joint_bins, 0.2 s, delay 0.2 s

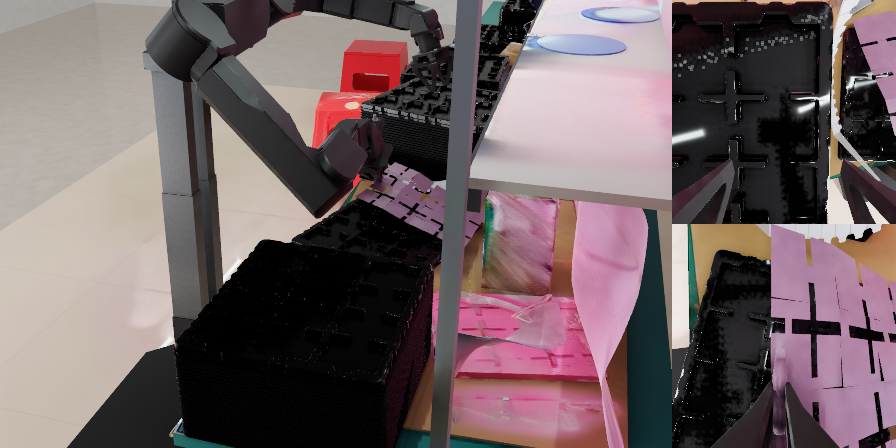R joints -48 6 91 -97 -42 -9 57, 407 170 150, 16 53 -83, 99 -14 10, 8. L joints 32 -83 -42 90 84 -14 -62, 496 504 292, 31 -12 -94, -30 -95 2, 79. Torso joints 22. Base. Camera 786 -1639 899, -23 87 -43, 97 26 0

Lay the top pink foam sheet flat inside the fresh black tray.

141 123 135 143 130 128 115 0 128 128 128 128 128 128 128 204 128 128 128 128
